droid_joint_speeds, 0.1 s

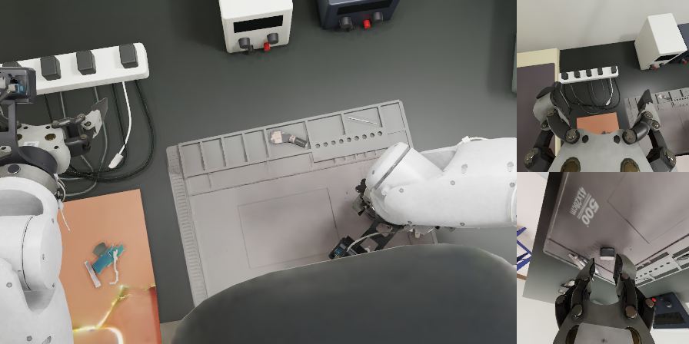R joints -5 -48 -35 -107 -65 -40 41, 276 -184 43, -1 0 -100, 75 66 -1, 35. L joints 89 -84 -93 -127 79 -6 -64, 459 250 280, 81 -10 -57, -13 -99 -1, 121. Camera 190 26 1078, 17 -3 -99, -16 -99 0

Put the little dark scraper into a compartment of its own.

[0.02, -0.02, -0.01, 0.06, -0.02, -0.04, -0.07, 0.70, 0.00, 0.00, 0.00, 0.00, 0.00, 0.00, 0.00, 0.00]
